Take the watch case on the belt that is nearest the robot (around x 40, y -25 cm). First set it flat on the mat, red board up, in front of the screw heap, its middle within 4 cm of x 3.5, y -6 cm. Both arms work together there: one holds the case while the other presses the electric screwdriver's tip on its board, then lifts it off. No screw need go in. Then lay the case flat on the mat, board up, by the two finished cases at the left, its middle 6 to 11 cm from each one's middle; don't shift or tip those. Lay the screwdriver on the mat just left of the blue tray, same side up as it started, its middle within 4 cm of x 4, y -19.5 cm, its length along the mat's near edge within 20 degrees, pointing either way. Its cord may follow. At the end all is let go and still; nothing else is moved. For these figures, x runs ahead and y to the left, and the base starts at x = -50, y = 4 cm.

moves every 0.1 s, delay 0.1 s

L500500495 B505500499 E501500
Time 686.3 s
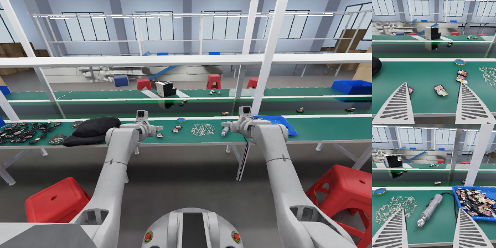C532 R567617438504543590600498496119e553595282 L447621435499545589600500501119e437596280 E500530

L500500490 B510501499
L500502486 B515501498
L500504485 B519502498
L500503485 B521502498
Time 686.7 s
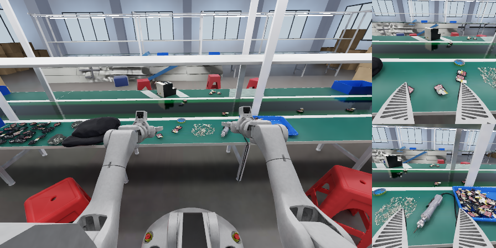C532 R567617439504543590600498496119e553595282 L447620432499544590600500501119e437597278 E500530

L500503485 B521502498
L500503485 B521503498
L500504485 B521503498
L500503485 B521503498
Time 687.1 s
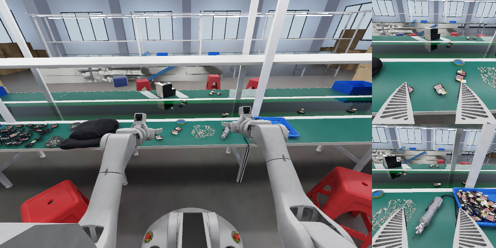C531 R569612441503543590600498497119e557591284 L450616428498544590600500502119e441595274 E500530

L500503485499499500500 B522503498
L500503486 B522503498
L500503486 B522504498
L500503485 B522504498
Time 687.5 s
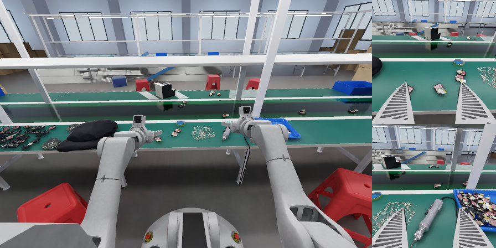C531 R569613443504543590600498496119e555591286 L449617426499545590600499501119e439597273 E500530

L499503485 B522504498
L499503485 B522503498
L500503485 B522503498
L500503485 B522503498
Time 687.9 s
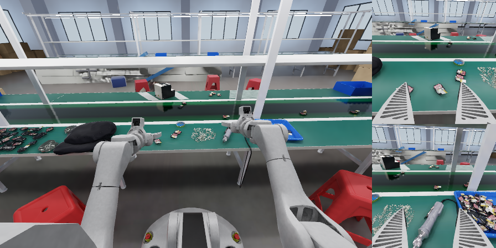C531 R569614442504543590600498496119e555593286 L449618420499544590600499502119e440600267 E500530

L500503485 B521503498
L500503485 B521504498
L500503485500499500500 B521504498
L500503485 B521504498
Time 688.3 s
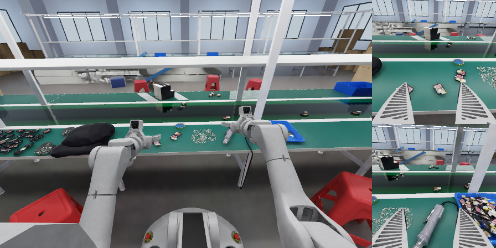C531 R569616442504543590600498497119e556594285 L450620413498544590600499503119e441602261 E500530

L500502486 B522503498
L499501486 B522503498
L499502486 B522503498
L500503485 B522503498
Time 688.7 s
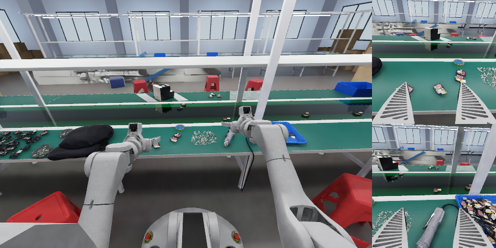C531 R568614441504543590600498496119e554593284 L448618409498544590600499502119e439601257 E500530

L500503485 B522504498
L500503485 B522504498
L499502485499499501500 B522504498
L500502485 B521503498
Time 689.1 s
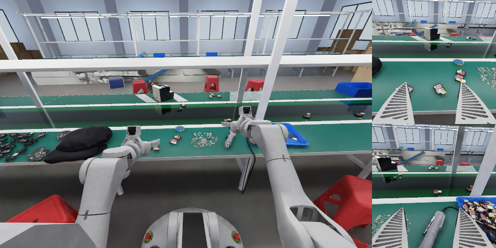C531 R571612438505543590600498495119e555590282 L451616402499544590600499501119e440599251 E500530

L500502485 B521503497
L500503485 B521503498
L499503485 B521503498
L499503485 B522504498
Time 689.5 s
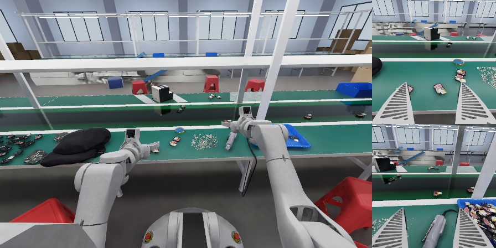C531 R569614439504543590600498496119e555593283 L450618397498544590600500503119e440602246 E500530

L499502486 B522504498
L500502486500499500500 B522504498
L500501486 B522504498
L500501485 B522503498
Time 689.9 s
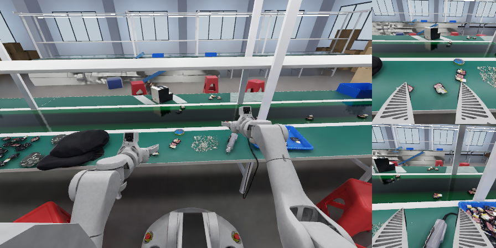C531 R566613444503543590600498497119e554591287 L447617394496545589600499505119e440601243 E500530

L499501486 B522503498
L500501486 B521503498
L500501486 B521503498
L500500486 B521504498
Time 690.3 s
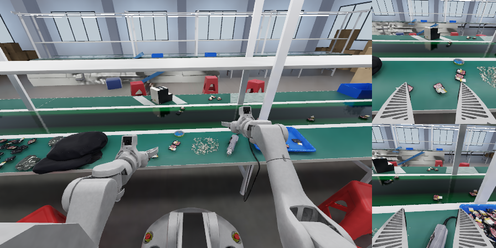C530 R567613441505543590600498495119e551591284 L447617389498545590600499503119e437600237 E500530

L499500486 B521504497
L499500486500499500500 B522504498
L499501486 B522503498
L500501486 B522503498
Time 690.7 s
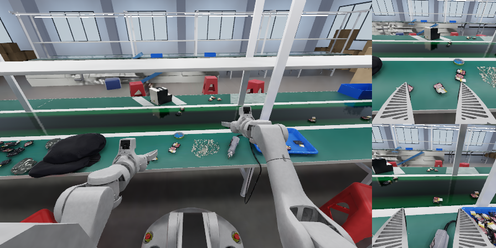C531 R569617441504543590600498496119e555595284 L450621382497544590600499504119e442603230 E500530

L500501486 B522503498
L500501486 B522503498
L500501485 B522504498
L499500485 B522504498
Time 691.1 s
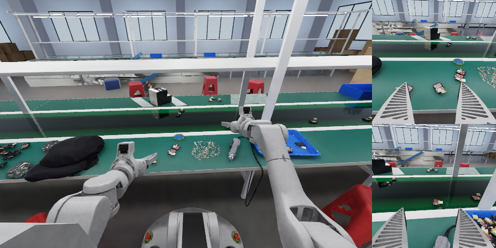C531 R568614441504543590600498496119e554593284 L450619377497544590600499504119e441599225 E500530

L499500486500499501500 B521504498
L500501486 B521504498
L500501486 B521503498
L499501486 B521503498
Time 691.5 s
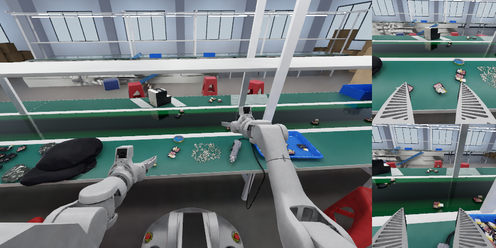C531 R566613441505543590600498495119e550591285 L447617374497544590600500504119e436596221 E500530

L499500486 B522503497
L500500486 B522503497
L500500486 B522503498
L500501486499499500500 B522504498
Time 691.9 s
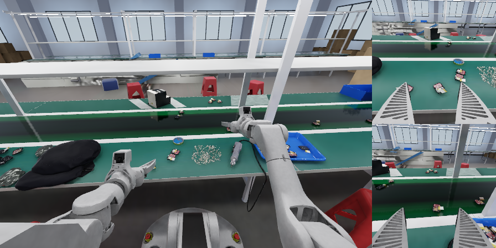C531 R569612441506543590600498494119e552591285 L449617370498544590600499503119e437593215 E500530

L500501485 B522504498
L500501485 B521504498
L499500486 B521504498
L499500486 B521503498
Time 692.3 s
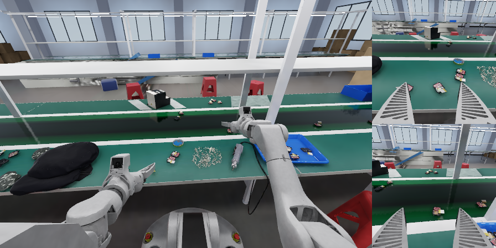C530 R573613442504543590600498496119e559592285 L455618363495545589600499506119e446591208 E500530

L500500486 B521503498
L500501486 B522503498
L500501486 B522503498
L500500486500499501500 B522503498
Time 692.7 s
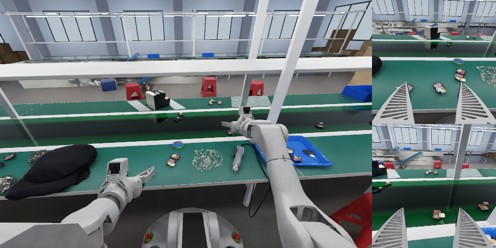C531 R566613442504543590600498496119e552592286 L448618358495545589600499506119e439587202 E500530

L500500485 B522504498
L499500491 B517503498
L499501496 B512503499
B507503499
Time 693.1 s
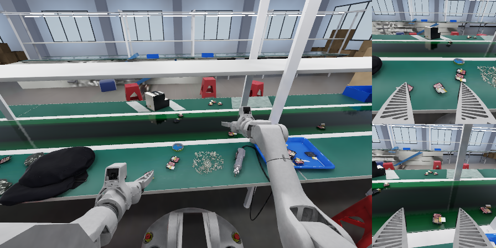C531 R568614441504543590600498496119e555592284 L451619353494545589600500507119e442585196 E500530

hold
hold
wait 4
R501505502499501500484
R502510504498503500484
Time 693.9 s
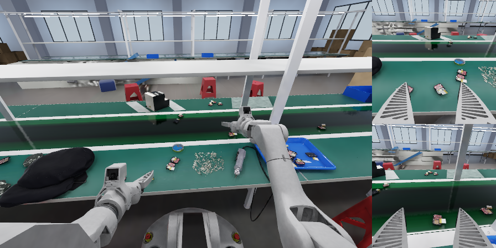C531 R569616440505544590600498495115e554594284 L451620352495545589600500506119e441586195 E500530

R505520510495506501476
R506526515493508501485
R507527517492509501493
R505526517493509501500
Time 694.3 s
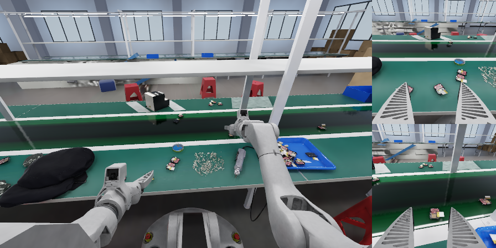C531 R572626443512551585599498487085e551590289 L451620352495545589600500506119e441586195 E500530

R504517514495507501500
R501510511497504501500
R502501507
R501498504
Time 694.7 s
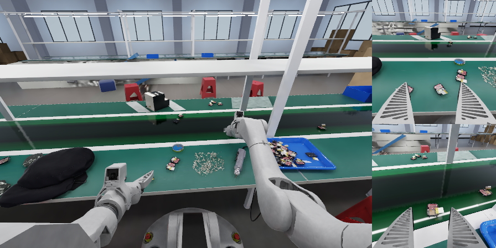C531 R573634447518558580598498479086e547583296 L451620352495545589600500506119e441586195 E500530

R502497503
R502498502
R502498502
R502498502
R501499501
hold
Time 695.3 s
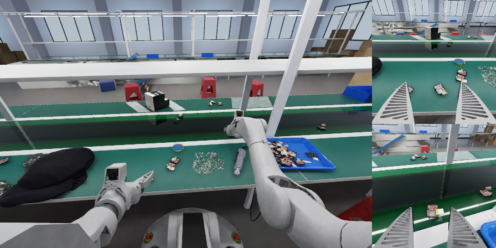C531 R573633447518557580598498479086e547583297 L451620352495545589600500506119e441586195 E500530

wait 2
R502504504
R502508508
R504514513
R505517517
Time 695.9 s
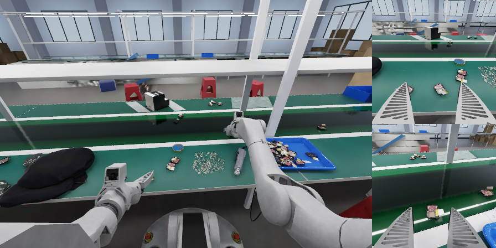C531 R574636449519557580598498478086e547581299 L451620352495545589600500506119e441586195 E500530

R504517517
R503514515
R501510511
R501508508
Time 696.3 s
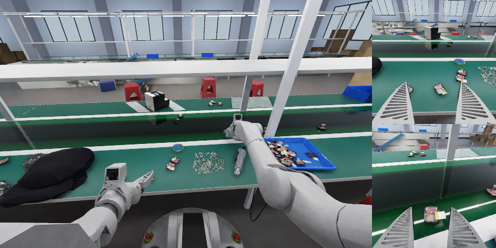C531 R575643455519557580598498478086e549576304 L451620352495545589600500506119e441586195 E500530

R500506506
R500505504
R499502503501499501467e505500501
R499501501500499501467
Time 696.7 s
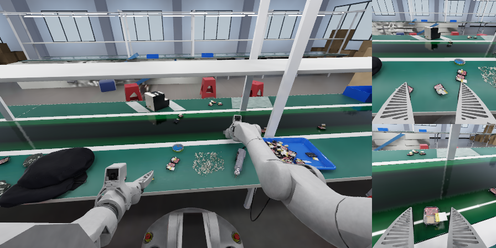C531 R576645457519557580598498479077e550574307 L451620352495545589600500506119e441586195 E500530

R500501500500499500475
R499502499
R498502499500499500477
R497502499500499500480
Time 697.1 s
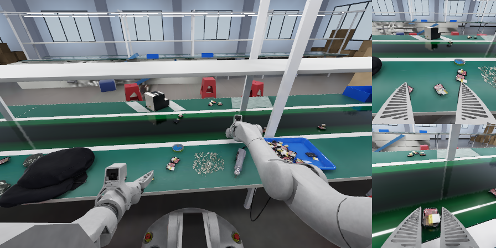C531 R576645457518557580598498479039e551574307 L451620352495545589600500506119e441586195 E500530

R498501499500500500490
R499501499499500500491
R499501500499500500491
hold
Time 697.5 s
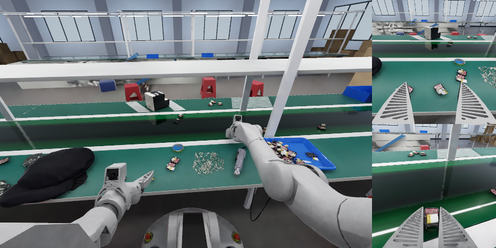C531 R576645457518557580598498479034e551574306 L451620352495545589600500506119e441586195 E500530

hold
hold
hold
R499496498 L504500499500502500494
R498491496500498500490 L508501498500504500494
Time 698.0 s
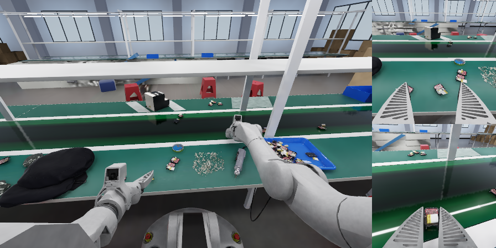C531 R576644457518557580598498479034e551575306 L451620352495545589600500506118e441586195 E500530

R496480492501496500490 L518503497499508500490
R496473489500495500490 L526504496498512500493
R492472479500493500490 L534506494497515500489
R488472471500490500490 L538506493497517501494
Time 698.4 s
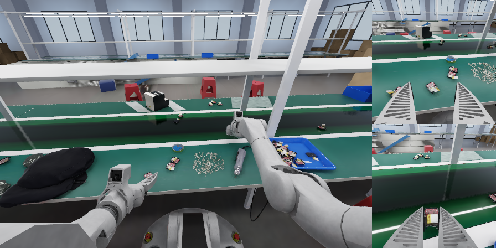C531 R573636454513557581599499485034e552580301 L459621350506546588600500493103e436585195 E500530

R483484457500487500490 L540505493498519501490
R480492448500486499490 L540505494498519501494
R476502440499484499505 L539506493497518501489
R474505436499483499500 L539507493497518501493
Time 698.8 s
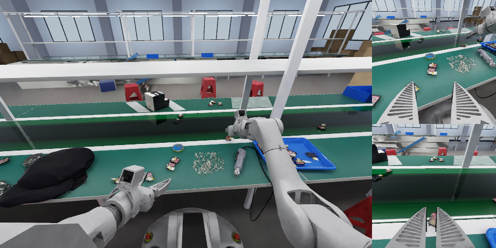C531 R563628437497556583600499505022e558591288 L474623347527549583595501469089e426585200 E500530

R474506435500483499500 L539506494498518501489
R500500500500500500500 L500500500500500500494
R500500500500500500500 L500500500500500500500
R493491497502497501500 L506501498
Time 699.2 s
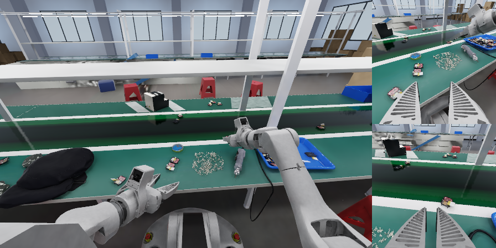C531 R556630424486557581598499517024e565598276 L483624346537551578590501457075e420586205 E500530

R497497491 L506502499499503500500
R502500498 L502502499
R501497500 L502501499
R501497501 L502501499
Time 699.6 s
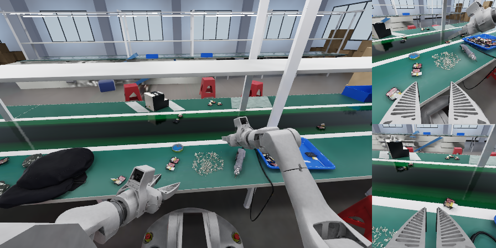C531 R555629422484556581598500520024e565598276 L484624345538551577589501455075e419586206 E500530

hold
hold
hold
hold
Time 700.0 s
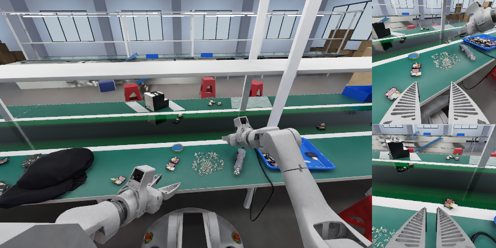C531 R555628422484556581598500520024e565598276 L484624345539551577589501454075e419586206 E500530

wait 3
R502501503500503500521
R503502505500506500521
R507505511499513499533
R510507516499518499523
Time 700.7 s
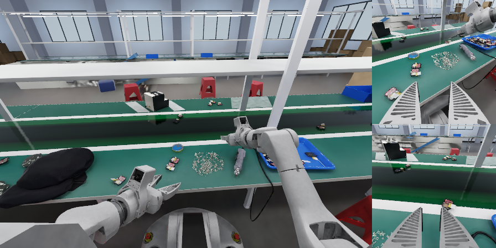C531 R557628424489556582599499514047e561598276 L484624345539551577589501454075e419586206 E500530

R508508520499522501533
R508508524500525501523
R504506523500523501513
R500504521500519501500
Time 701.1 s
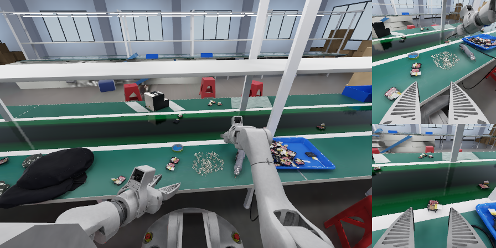C531 R564632431517557581598497481084e544592281 L484624345539551577589501454075e419586206 E500530

R500501516500514501500e485481519
R497499512500509501500e497489514
R499498507500503499500
R499498504
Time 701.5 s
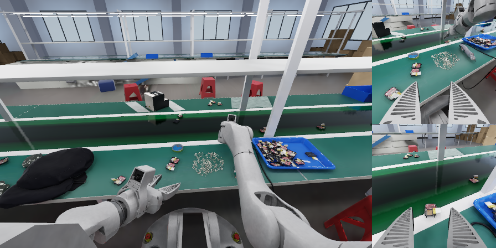C531 R565634436531557576593498464085e536585288 L484624345539551577589501454075e419586206 E500530

R498499502
R497499501
R497499501
R497499501
R498499501
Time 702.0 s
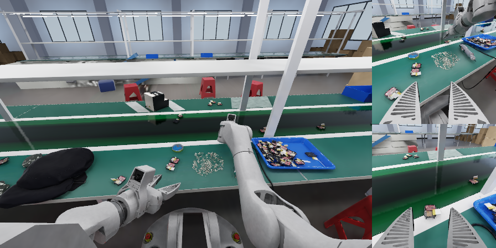C531 R566633437531557576593498464085e536585288 L484624345539551577589501454075e419586206 E500530

R498500500
hold
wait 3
R501505503
R502509507
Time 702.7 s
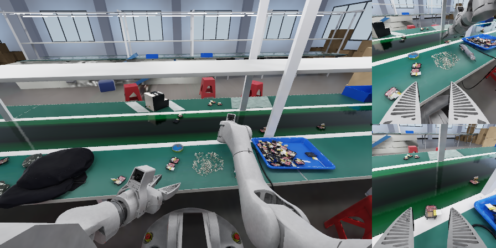C531 R565634437531557576593498464085e537585289 L484624345539551577589501454075e419586206 E500530

R505513514
R507516518
R508516517e516496515
R507513515e516496514
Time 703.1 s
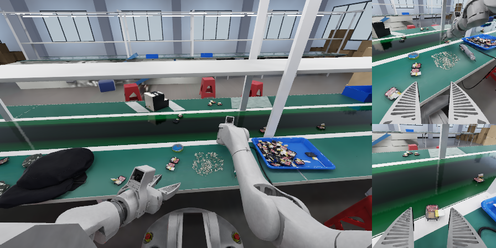C531 R565640442530557576593498465085e539583292 L484624345539551577589501454075e419586206 E500530

R510509511
R507507508
R502504506
R502503505
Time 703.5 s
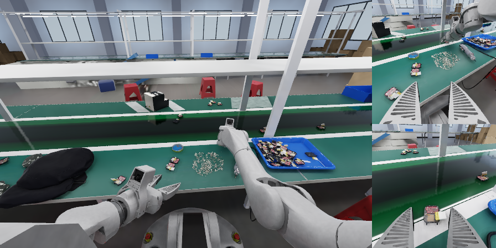C531 R567645445531557576593497464085e542582296 L484624345539551577589501454075e419586206 E500530

R501501503501501501468
R501500502501501501468e507502501
R501499501500500501475e508503500
R505500500500500499495
